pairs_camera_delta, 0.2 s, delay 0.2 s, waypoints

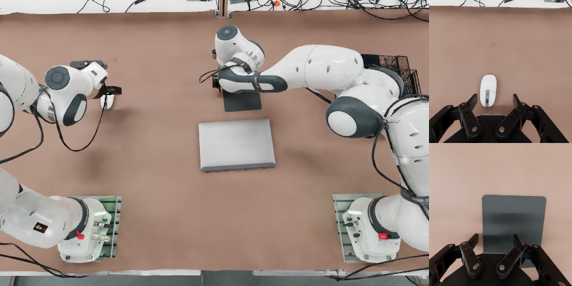R 70 -243 1150, 8 32 94, 99 -10 -5, 88. L -448 -210 1073, 0 -8 100, 100 -1 0, 88. Camera 1022, -1 -32 -95

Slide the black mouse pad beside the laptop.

R: position x=+0 y=+1 z=-3 rotation rx=-0.1 ry=-0.3 rz=+0.0 | L: position x=-28 y=+8 z=+12 rotation rx=+1.7 ry=+0.4 rz=+0.2
